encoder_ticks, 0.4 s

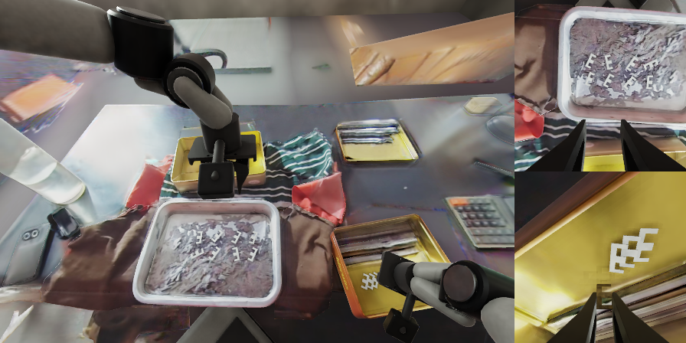R joints -58 18 -87 -47 -87 -34 -7, 544 -165 46, 25 7 -97, -29 96 -1, 13. L joints -69 69 -74 -111 1 -16 -73, 386 172 268, -20 -21 -96, -71 71 0, 29. Torso joints 720. Base. Camera 280 -4 590, 42 41 -81, 67 -74 -3
1391,2256,1056,1509,1054,1660,1970,13,1262,2836,1203,784,2056,1862,1221,29,720,0,0,2048

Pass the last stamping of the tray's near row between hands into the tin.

1395,2256,1057,1509,1048,1661,1979,4,1263,2836,1207,786,2057,1859,1218,29,720,0,0,2048
